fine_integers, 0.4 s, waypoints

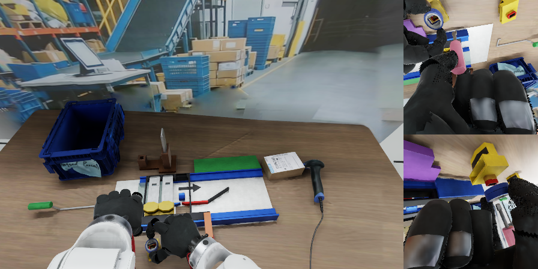R 288 115 68, -18 81 -56, -98 -22 -1, 30, tips -16 -120 191, -13 -168 192, -19 -128 102, 4 -122 105, 16 -120 95. L 310 147 171, 15 -17 -97, 86 51 4, 16, tips -11 119 192, -17 152 194, -21 118 118, -1 113 120, 10 115 110. Camera 85 -14 684, 70 -1 -71, -2 -100 -1
28771,11532,6771,-18379,14567,9659,3016,-1564,-12000,19113,-1255,-16757,19177,-1888,-12769,10218,401,-12186,10498,1624,-12020,9482,31041,14711,17137,14554,25337,-1080,1574,-1132,11859,19154,-1686,15249,19432,-2064,11825,11847,-135,11347,12004,993,11479,11023

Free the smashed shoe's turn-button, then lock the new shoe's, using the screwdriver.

29045,11563,6190,-18654,14404,9630,1704,-1615,-12020,19114,-1282,-16795,19189,-1888,-12769,10218,404,-12185,10503,1624,-12020,9482,31039,14708,17136,14569,25337,-1109,0,-1147,11859,19157,-1718,15303,19460,-2069,11829,11841,-141,11349,11994,992,11479,11022
